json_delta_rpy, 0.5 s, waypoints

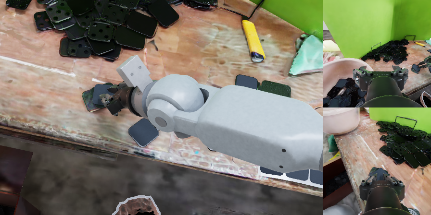R 542 88 33, 37 48 -80, 79 -61 0, 24. L 541 442 242, 75 -30 -59, -39 -92 -3, 101. Camera 160 4 855, 41 -6 -91, 12 -99 11

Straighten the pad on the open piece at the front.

{"right": {"position": {"x": 3.8, "y": 0.5, "z": -12.9}, "rotation": {"roll": 0.1, "pitch": -0.1, "yaw": 2.6}}}
